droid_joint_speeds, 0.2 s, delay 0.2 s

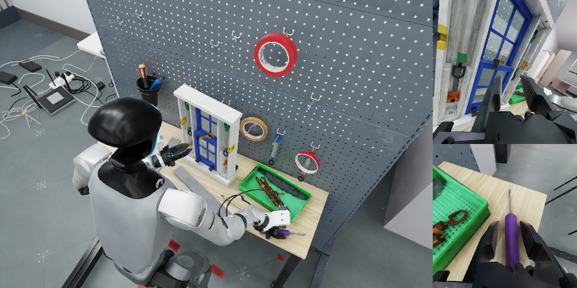R joints -34 -25 17 55 75 -14 -41, 261 -356 11, 34 -67 -66, -90 -44 -1, 37. L joints -12 32 -33 1 -51 -29 -19, 282 57 206, 79 -59 18, -61 -69 39, 31. Camera -223 -360 1014, 55 32 -77, 51 -86 0

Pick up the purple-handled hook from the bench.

[-0.02, 0.01, 0.00, 0.04, -0.01, 0.01, 0.00, 1.00, 0.05, -0.08, -0.13, -0.20, -0.46, 0.31, -0.02, 0.55]
